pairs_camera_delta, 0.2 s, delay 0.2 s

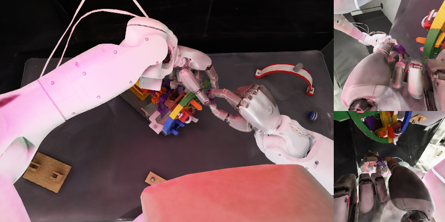R 108 -27 587, -87 -28 39, 1 80 60, 11, tips -43 -84 195, -41 -102 194, -25 -78 97, -5 -81 91, 14 -87 81. L 105 -32 586, 40 81 43, 36 -58 73, 25, tips -45 78 195, -45 112 196, -27 76 99, -5 79 94, 13 84 84. Camera 803, 0 -37 -93

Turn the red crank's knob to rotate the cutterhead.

R: position x=-1 y=+2 z=+1 rotation rx=-0.2 ry=+0.0 rz=-0.1 grip=-11 thumb thumb_x=+0 thumb_y=+0 thumb_z=+0 index index_x=+0 index_y=+0 index_z=+0 middle middle_x=+0 middle_y=+0 middle_z=+0 | L: position x=-7 y=-7 z=-5 grip=+13 thumb thumb_x=-2 thumb_y=-4 thumb_z=+1 index index_x=-1 index_y=+2 index_z=+1 middle middle_x=+0 middle_y=+0 middle_z=+0
